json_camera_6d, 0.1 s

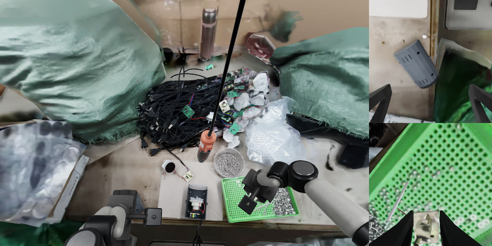R 247 259 700, 0 68 73, -75 -48 45, 29. L -166 277 575, 1 45 89, -1 89 -45, 89. Camera 788, -2 -46 -89
{"right": {"position": [0.247, 0.259, 0.700], "rotation": [-0.656, 0.551, -0.516, -0.755, -0.477, 0.450], "gripper": 0.029}, "left": {"position": [-0.166, 0.277, 0.575], "rotation": [1.000, 0.010, -0.014, -0.015, 0.891, -0.453], "gripper": 0.089}}

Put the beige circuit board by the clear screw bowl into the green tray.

{"right": {"position": [0.244, 0.263, 0.705], "rotation": [-0.651, 0.552, -0.520, -0.759, -0.477, 0.443], "gripper": 0.023}, "left": {"position": [-0.166, 0.277, 0.575], "rotation": [1.000, 0.010, -0.014, -0.015, 0.891, -0.453], "gripper": 0.089}}
